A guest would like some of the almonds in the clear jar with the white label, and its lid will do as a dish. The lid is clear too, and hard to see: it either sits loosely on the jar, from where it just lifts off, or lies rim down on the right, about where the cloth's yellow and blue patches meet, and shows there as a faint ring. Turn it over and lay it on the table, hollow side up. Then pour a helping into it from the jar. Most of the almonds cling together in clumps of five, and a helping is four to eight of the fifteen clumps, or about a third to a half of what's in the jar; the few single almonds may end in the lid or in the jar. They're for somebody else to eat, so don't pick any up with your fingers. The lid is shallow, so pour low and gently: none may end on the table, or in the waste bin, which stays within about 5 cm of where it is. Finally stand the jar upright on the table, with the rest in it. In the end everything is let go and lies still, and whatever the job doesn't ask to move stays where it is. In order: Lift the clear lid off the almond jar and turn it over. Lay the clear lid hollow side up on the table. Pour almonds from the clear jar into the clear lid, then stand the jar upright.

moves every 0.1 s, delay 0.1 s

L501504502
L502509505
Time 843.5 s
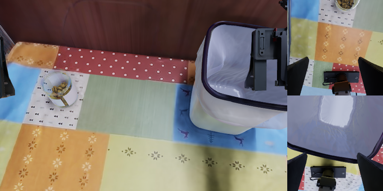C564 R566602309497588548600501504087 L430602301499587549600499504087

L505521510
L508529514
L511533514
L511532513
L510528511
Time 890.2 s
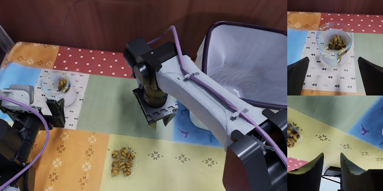C564 R515657304500600498592500539029 L438648319507520598600500493087

L504506495
L504504497
L503503498
L502501499
hold
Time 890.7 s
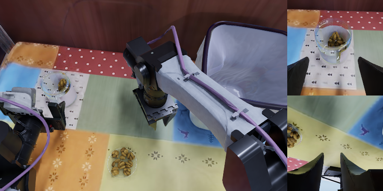C564 R515657304500600498592500539029 L438650318507522597600501492087

hold
hold
hold
hold
hold
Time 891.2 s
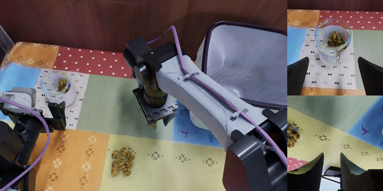C564 R515657304500600498592500539029 L438650318508522597600501492087

hold
hold
hold
hold
hold
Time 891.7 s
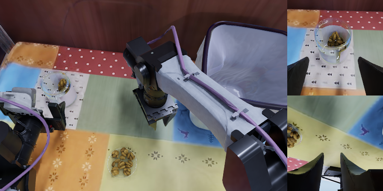C564 R515657304500600498592500539029 L438650318508522597600501492087

hold
hold
hold
hold
hold
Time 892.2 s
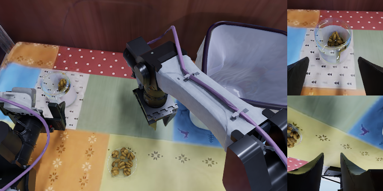C564 R515657304500600498592500539029 L438650318508522597600501492087

done
